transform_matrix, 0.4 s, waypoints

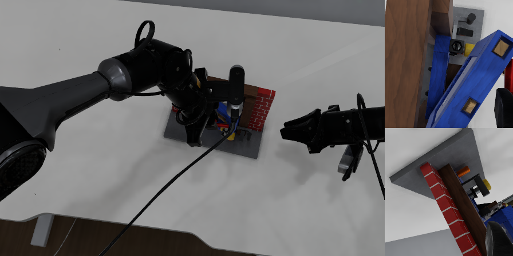R 348 -166 127, 7 80 -60, -80 40 44, 16. L 331 -10 162, 4 -36 -93, -100 -4 -3, 8. Camera 5 -17 886, 39 5 -92, 13 -99 0
right matrix: -0.591 -0.804 0.070 0.348 -0.452 0.401 0.797 -0.166 -0.668 0.439 -0.600 0.127; gripper: 0.016
left matrix: 0.031 -0.999 0.039 0.331 -0.932 -0.042 -0.359 -0.010 0.360 -0.025 -0.933 0.162; gripper: 0.008

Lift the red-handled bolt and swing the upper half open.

right matrix: -0.591 -0.803 0.070 0.348 -0.451 0.401 0.798 -0.166 -0.669 0.440 -0.599 0.127
left matrix: -0.335 -0.935 -0.118 0.312 -0.877 0.355 -0.322 0.022 0.343 -0.004 -0.939 0.161; gripper: 0.004
